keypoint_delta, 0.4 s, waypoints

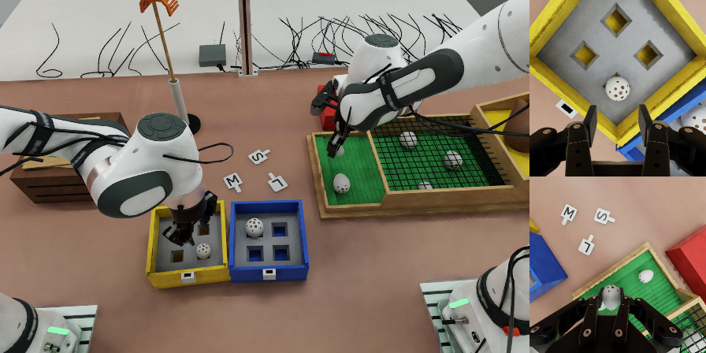R 199 739 651, -11 99 2, 53 4 85, 37. L -159 711 368, 0 100 0, 62 0 78, 44. Camera 869, 0 80 60, 100 0 0

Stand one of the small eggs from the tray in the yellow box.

R488466490528499483454496490 L540481535528491518513506515
